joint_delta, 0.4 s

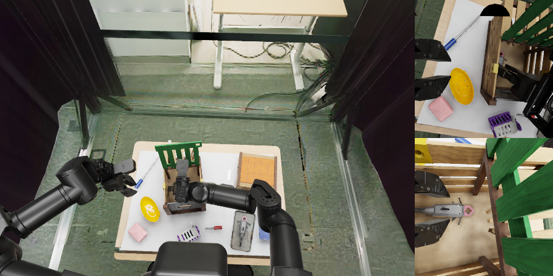R joints -62 -10 98 -77 -129 6 -51, 438 118 47, 27 25 -93, 8 -97 -24, 41. L joints -82 79 -90 -122 30 52 -54, 387 287 203, 7 -25 -97, -97 -26 0, 27. Camera 65 -44 1292, 47 2 -88, 4 -100 0

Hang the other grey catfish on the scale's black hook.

R529510487533529511514459 L500500500500500500500499
